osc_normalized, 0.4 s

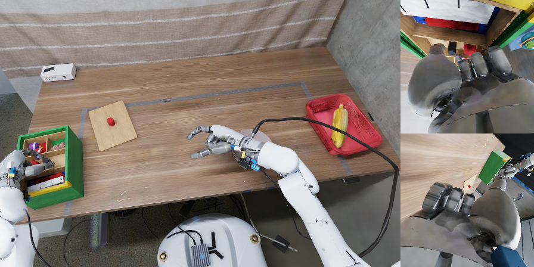R 444 40 175, -12 87 -48, -97 1 26, 69, tips -59 -123 235, -55 -205 235, -20 -142 134, 1 -143 131, 21 -149 124. L 519 532 112, 32 -23 -92, 61 79 2, 37, tips -67 142 220, -66 188 220, -32 149 122, -11 150 120, 9 156 113. Camera 68 86 850, 53 -10 -84, -18 -98 0

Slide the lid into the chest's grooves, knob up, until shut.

[0.000, 0.000, 0.000, 0.000, 0.000, 0.000, -0.52, 0.000, 0.000, 0.000, 0.000, 0.000, 0.000, 0.000, 0.000, 0.000, 0.000, 0.000, 0.000, 0.000, 0.000, 0.000, -0.001, -0.001, 0.448, 0.000, -0.003, -0.001, -0.51, -0.022, -0.051, 0.005, -0.026, 0.068, 0.005, 0.000, 0.000, 0.000, 0.000, 0.000, 0.000, 0.000, 0.000, 0.000]
